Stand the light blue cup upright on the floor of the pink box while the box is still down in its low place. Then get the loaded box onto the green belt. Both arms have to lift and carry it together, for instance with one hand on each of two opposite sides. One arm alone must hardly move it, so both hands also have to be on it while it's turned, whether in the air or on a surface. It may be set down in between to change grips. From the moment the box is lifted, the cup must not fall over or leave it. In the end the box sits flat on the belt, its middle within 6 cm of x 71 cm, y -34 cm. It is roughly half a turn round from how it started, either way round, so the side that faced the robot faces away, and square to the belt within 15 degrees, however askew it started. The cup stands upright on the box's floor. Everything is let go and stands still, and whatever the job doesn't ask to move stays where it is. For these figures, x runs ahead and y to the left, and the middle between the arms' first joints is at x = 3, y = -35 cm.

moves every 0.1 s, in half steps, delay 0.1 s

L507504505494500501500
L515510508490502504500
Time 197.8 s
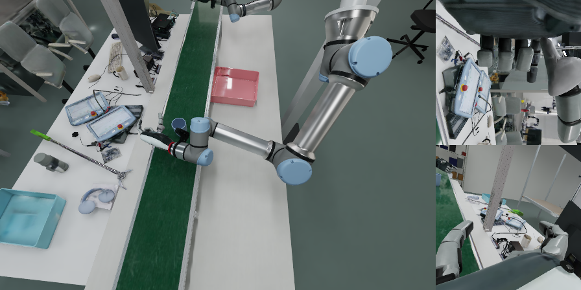C563 R443672659442502419422471555099 L417677374483493598407534486099

L525514514471504511500
L531518517456506518500
L538520518438510527500
L542522519424514533500
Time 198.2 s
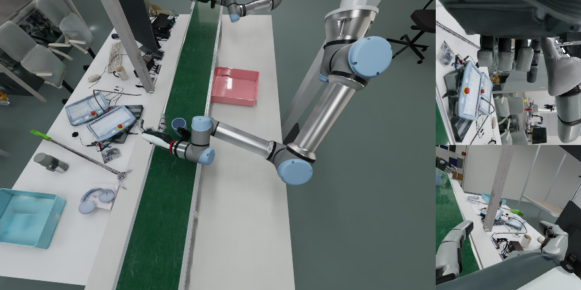C563 R443672659442502419422471555099 L420679376485505599405527484099

L546522519417520538500
L547522516414524541500
L549522516412530543500
L549522516412534543500
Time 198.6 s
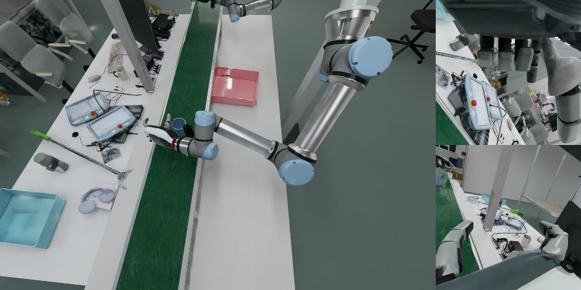C563 R443672659442502419422471555099 L426682378490537592401506487099

L551522516412538541500
L551522516413542539500
L551520514413546537500
L551518516414548533500
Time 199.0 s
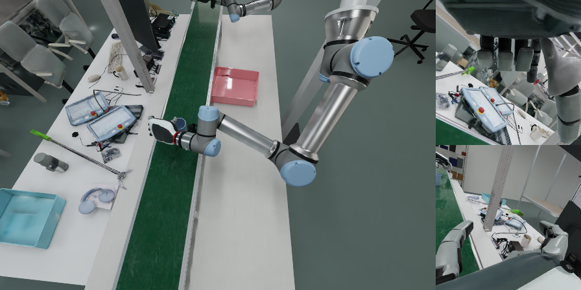C563 R443672659442502419422471555099 L432685380495567574401488505099

L549518514414550529500
L547516514413552525500
L545516513410552519500
L542514511410552517500
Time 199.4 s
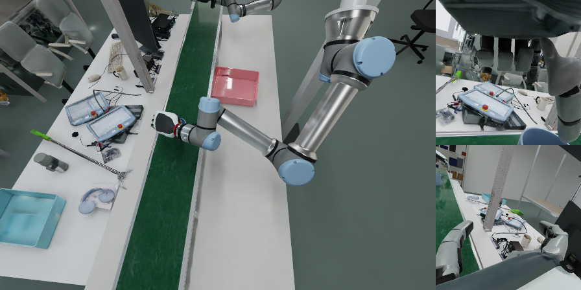C563 R443672659442502419422471555099 L438688382499589546406483531099

L540512509417546512500
L536510508422540509500
L534510507440530506500
L529510505454522504500
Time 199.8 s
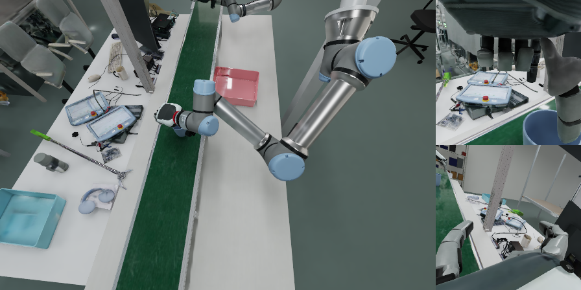C563 R443672659442502419422471555099 L443690383500599513415493552099

L521508507470514501500
L515506506482510501500
L509502505490506500500
L505500503
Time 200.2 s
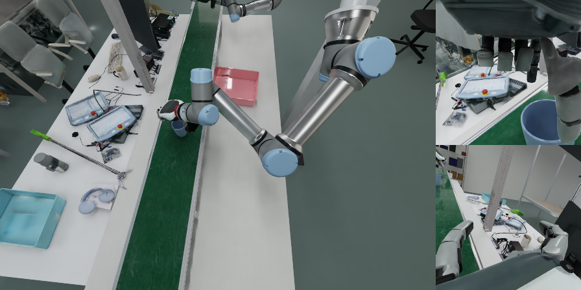C563 R443672659442502419422471555099 L445691383500600501418500557099

L503500504
hold
hold
hold
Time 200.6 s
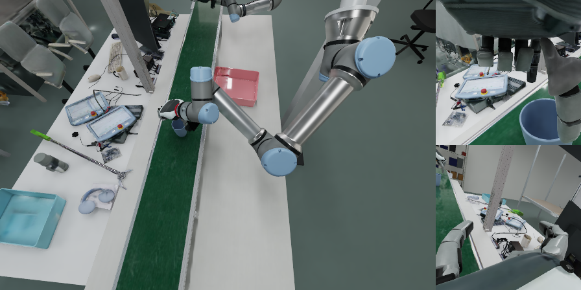C563 R443672659442502419422471555099 L446691384500600499418500558099

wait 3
L499516496
L501534494
L501558494
L503578491
L501574494
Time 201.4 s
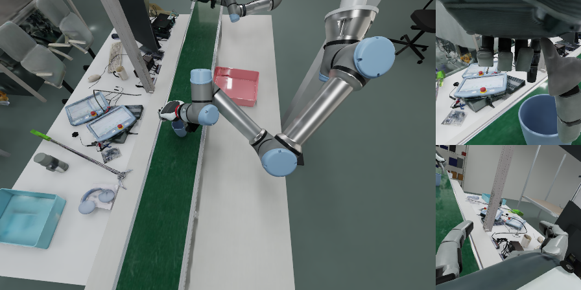C563 R443672659442502419422471555099 L446695383500600499418501558099

L501564496
L502546498
L502530498
L502518498
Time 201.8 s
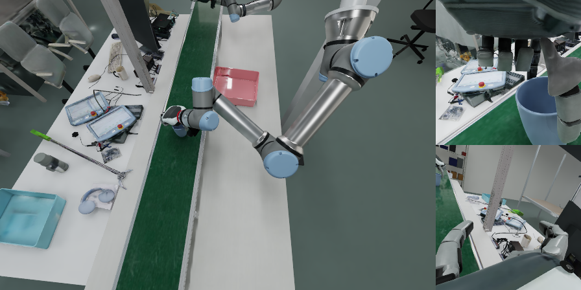C563 R443672659442502419422471555099 L446703383500600499418501558099

L500510500
L500504500502500500461
L500502500502500500461
L500500500500500500486
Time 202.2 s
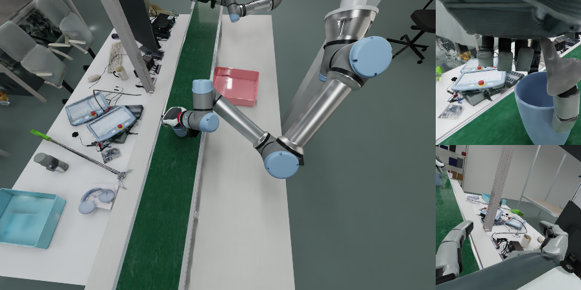C563 R443672659442502419422471555099 L446704383500600500418500558075

L502500498500500500491
L502500498500500500491
L502500498500500500491
L502492498
L500484498
L500464498
L500444498
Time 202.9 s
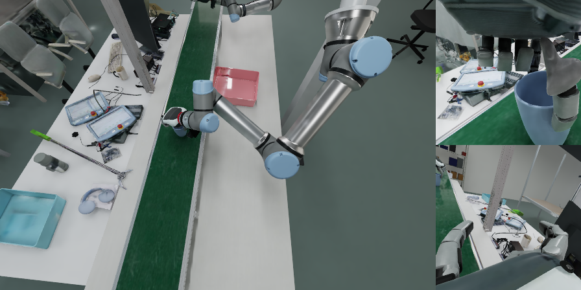C563 R443672659442502419422471555099 L446703383500600500418500558075

L498436500
L498436500
L498450500
L498466500
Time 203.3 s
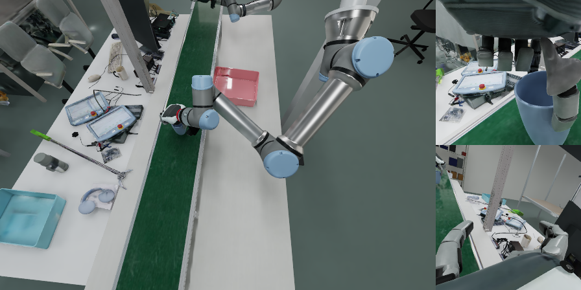C563 R443672659442502419422471555099 L446697383500600500418500558075

L498478500
L498486500
L498492500
hold
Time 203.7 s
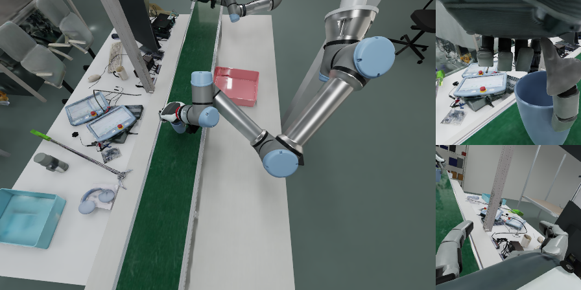C563 R443672659442502419422471555099 L446694383500600500418500558076

hold
hold
hold
hold
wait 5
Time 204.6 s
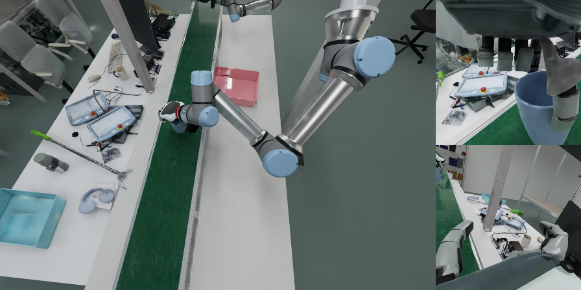C563 R443672659442502419422471555099 L446694383500600500418500558076

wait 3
R505504495 L510496509
R510508488 L519492519
R526518471502498500495 L546486547
R539526455506496499495 L571480573
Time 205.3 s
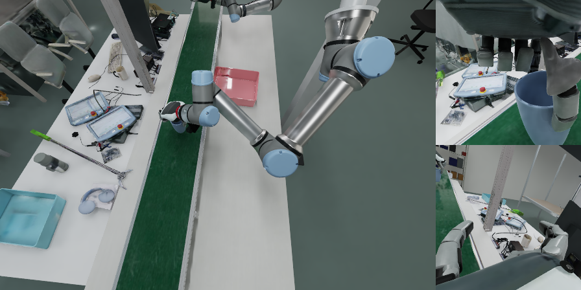C563 R444672658442502419422471555099 L447693384500600500418500558076

R556536436512492500500 L601480605500506498490
R568544422518488499500 L621480630501508496490
R576550410526480500496 L634486648501514494490
R579554405534476498500 L642494659501518494490
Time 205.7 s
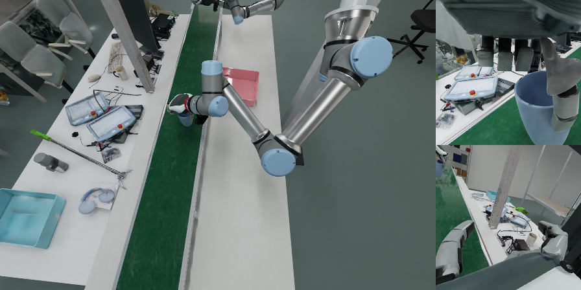C563 R451677651445507417419469550094 L459691397501600500420501560076

R581554405540472497500 L644502668501520494490
R581554405546468496500 L643510673501522494490
R581554405550468496496 L639520675501522494490
R580552407550466496500 L637526676501522494490
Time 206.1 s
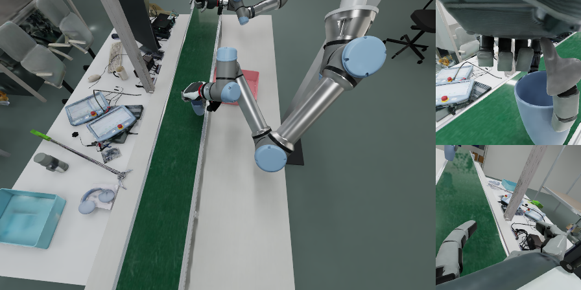C563 R460684639455523413414463534090 L476692418504600500425503566076

R582554407552466497500 L633534678501522496490
R582554407552466497500 L630540679501522496490
R584552407552466497496 L626546680502524498490
R584552407552466497500 L624552680502524498490
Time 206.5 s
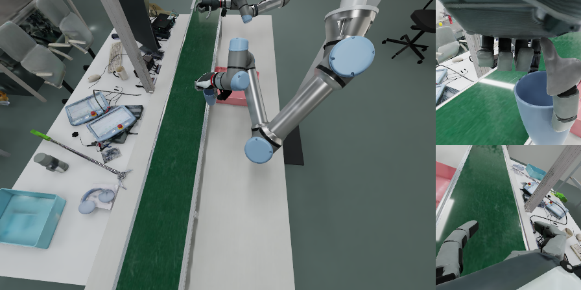C563 R470691628468542415410459513084 L492696440506600500432504573076

R585554404552468497500 L620556681500524498490
R585554404552468497500 L618560683500522500490
R587556404552468497496 L614564684500522500490
R587558404552468497500 L612568684500522502490
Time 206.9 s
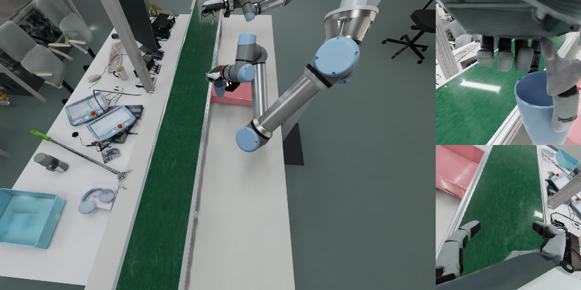C563 R480697617480561423409460492079 L506704461507600500439504579076

R589558404553468499500 L608574683501522504490
R589558404553468499500 L606578683501524504490
R589556404553470499496 L600588682501524506490
R589556404553470499500 L597596680501524508490
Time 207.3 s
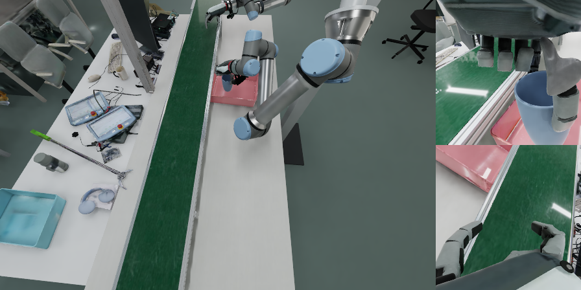C563 R490705605490576436411465472074 L519713483506600499447504585076

R589554404553470499500 L588610672502524510490
R589554404553470499500 L582622663502522510490
R589554404553468499496 L565632633501516508490
R591554403553468501500 L552636605501512506490
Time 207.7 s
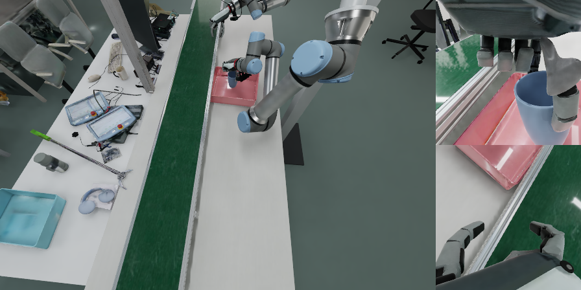C563 R501712594497589454415473454068 L529726504502600500455501589076

R592554405553468501500 L534626571501508504490
R592554405553468501500 L521616543
R590554408553468503500 L512596524
R590554410553468503500 L506578513
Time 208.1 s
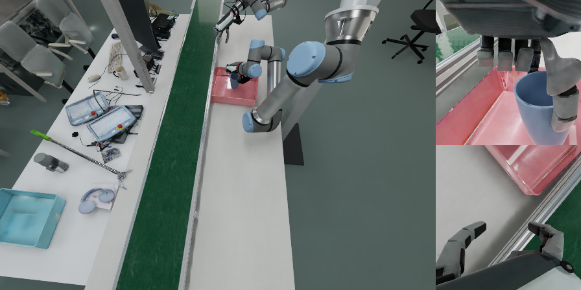C563 R511719582501597475423485439063 L533741512500600500458500591076

R589552412553468503494 L503558506
R587550414553468503494 L500542502
R578544424549470502500 L500526500
R570540431543472503500 L500516500
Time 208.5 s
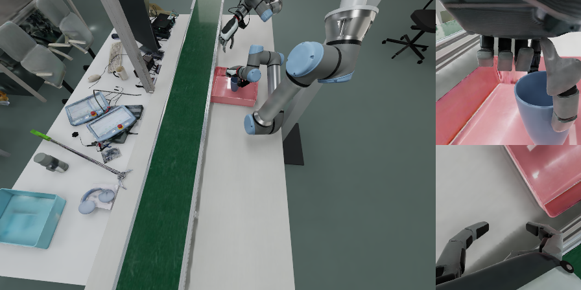C563 R522725572502600497432500427056 L533748513500600500458500591076

R554530448535478502496 L500510500
R542522460525482502500 L500506500
R526512475516488501500 L498502500500500500531
R516506485510492500500 L498502500500500500531
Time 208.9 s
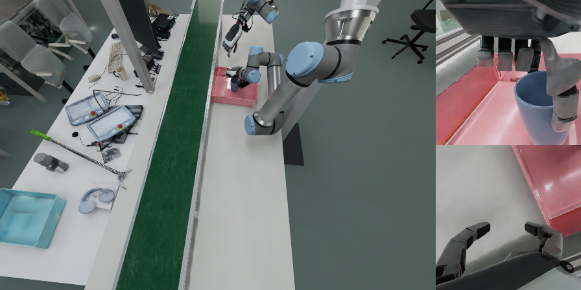C563 R528729566501599511438510422052 L534749513500600500458500591076

R509502490504496501500 L498500500500500500519
R503500495 L500500500500500500507
L500500498500500500505
L500498498500500500505
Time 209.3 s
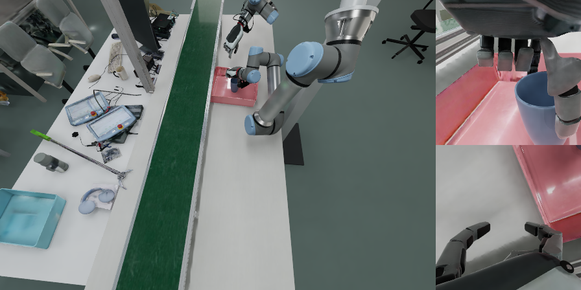C563 R529729565501599513440511421052 L533749513500600500458500591091

L500498498500500500505
L500498500500500500505
L500498500500500500505
L500498500500500500505
L500498500500500500505
R503502495502498500500 L500484500500500500505
R506504489504496501500 L500472502500500500505
R516506475512490502500 L494438489500500500505
R524508461519484503500 L488408478500500500505
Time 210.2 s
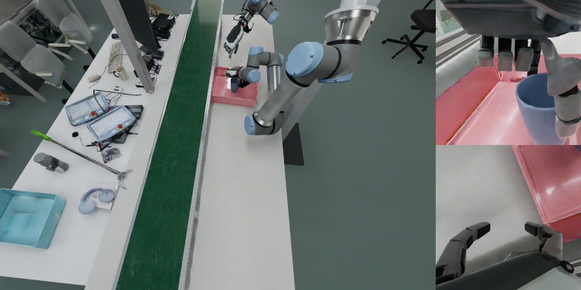C563 R530729564500599514441511420052 L533747513500600500458500591091

R536512447527476504500 L466404429487510504505
R544518438533472505500 L446408385473520509505
R552526438537470504500 L436434347453534512492
R559534439541468503500 L434458323441544514492
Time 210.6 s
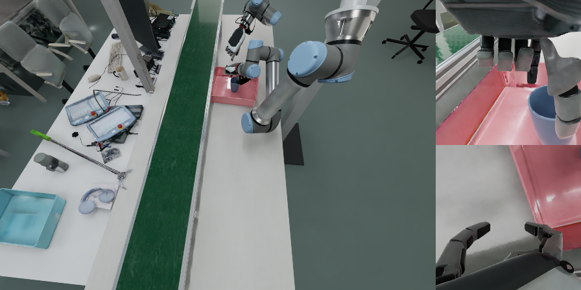C563 R534731557496597525448520417052 L529736503498600493463506593091

R559542452543468503500 L449490330433554511484
R556550460545470501500 L466516344428558508489
R548550474543472501500 L484534379432556505486
R540550483538476500500 L497544411437552500491
